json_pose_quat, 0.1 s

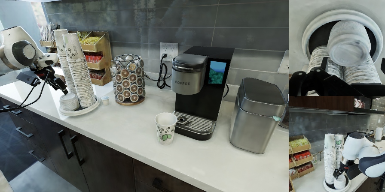R 499 266 128, 35 2 -94, -4 100 1, 88. Camera 178 -533 478, 70 53 -47, 59 -81 -3
{"arm": {"position": [0.499, 0.266, 0.128], "rotation": [0.176, -0.020, 0.984, 0.007], "gripper": 0.088}}

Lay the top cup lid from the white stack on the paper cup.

{"arm": {"position": [0.507, 0.265, 0.121]}}
